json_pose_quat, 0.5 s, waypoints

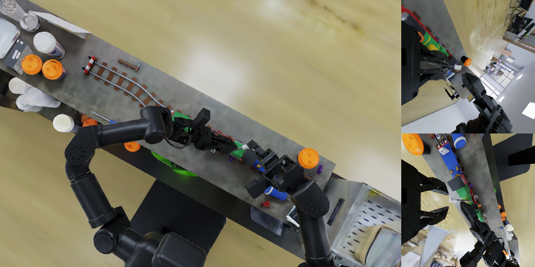R 520 -46 253, 17 46 -87, 27 83 49, 39. L 489 7 204, 25 -90 -36, -67 -42 61, 7. Camera 389 102 1438, 6 4 -100, 52 -85 0
{"right": {"position": [0.520, -0.046, 0.253], "rotation": [0.047, 0.155, 0.955, 0.247], "gripper": 0.039}, "left": {"position": [0.489, 0.007, 0.204], "rotation": [0.479, 0.788, -0.241, 0.303], "gripper": 0.007}}

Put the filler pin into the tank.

{"right": {"position": [0.518, -0.042, 0.240], "rotation": [0.054, 0.221, 0.953, 0.202], "gripper": 0.038}, "left": {"position": [0.490, 0.006, 0.205], "rotation": [0.480, 0.787, -0.242, 0.303], "gripper": 0.000}}
